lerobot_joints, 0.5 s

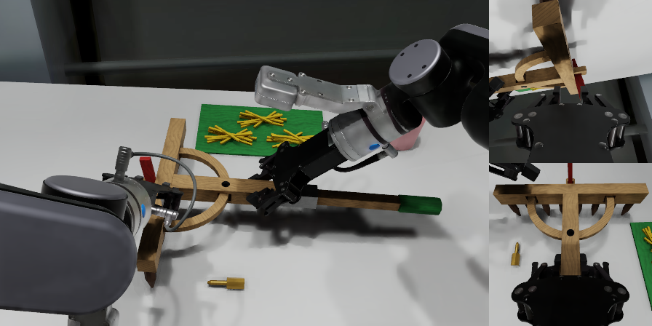R joints 68 21 -79 -47 35 11 58, 550 -22 67, 6 70 -71, 100 -9 -1, 24. L joints -96 34 128 -110 65 6 -55, 511 109 112, 76 -8 -64, 21 97 12, 25. Camera 89 35 577, 71 -6 -71, -3 -100 5
{"right_j1.pos": 67.6, "right_j2.pos": 20.7, "right_j3.pos": -79.3, "right_j4.pos": -47.1, "right_j5.pos": 34.9, "right_j6.pos": 10.6, "right_j7.pos": 57.7, "right_grip.pos": 36, "left_j1.pos": -96.3, "left_j2.pos": 34.4, "left_j3.pos": 128.4, "left_j4.pos": -110.3, "left_j5.pos": 65.4, "left_j6.pos": 6.2, "left_j7.pos": -55.1, "left_grip.pos": 38}

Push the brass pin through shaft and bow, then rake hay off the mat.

{"right_j1.pos": 68.1, "right_j2.pos": 21.0, "right_j3.pos": -79.1, "right_j4.pos": -47.6, "right_j5.pos": 35.0, "right_j6.pos": 10.9, "right_j7.pos": 57.9, "right_grip.pos": 0, "left_j1.pos": -101.0, "left_j2.pos": 26.8, "left_j3.pos": 126.1, "left_j4.pos": -105.9, "left_j5.pos": 58.0, "left_j6.pos": -16.7, "left_j7.pos": -53.9, "left_grip.pos": 39}
